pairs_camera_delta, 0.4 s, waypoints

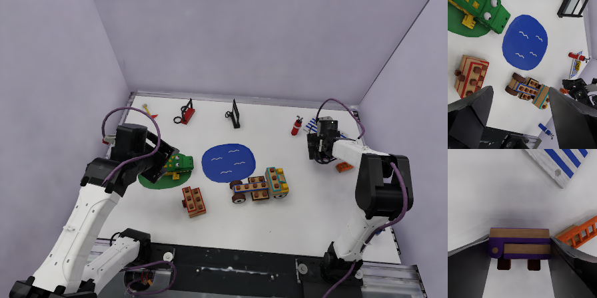R 413 18 1002, 31 -2 95, 95 -9 -31, 63. L -171 33 743, 15 -16 98, 55 -81 -22, 73. Camera 882, 3 -56 -83

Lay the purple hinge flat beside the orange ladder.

R: position x=-4 y=+19 z=-23 rotation rx=-17.6 ry=-6.0 rz=-13.2 grip=-41 | L: grip=+1
